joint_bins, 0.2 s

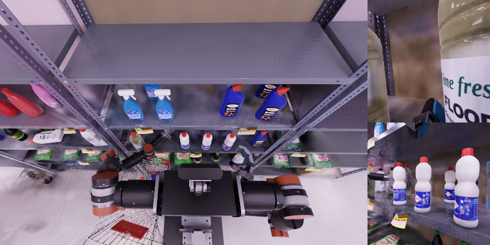R joints 83 -83 3 96 -98 -114 -1, 241 -258 156, 54 84 5, -73 43 53, 121, tips -102 -40 148, -150 -182 138, -123 -202 135, -93 -218 133. L joints -123 -71 -26 86 -127 16 -1, 583 243 90, 71 70 -3, 64 -63 45, 22, tips -98 70 132, -91 103 128, -63 115 123, -39 132 120. Camera -104 43 1227, 50 3 -86, 1 -100 -2

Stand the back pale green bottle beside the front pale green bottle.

128 128 128 128 128 128 128 217 128 128 128 128 128 128 128 128 128 128 128 128 121 129 136 131 120 135 130 0 128 128 128 128 128 128 128 128 128 128 128 128
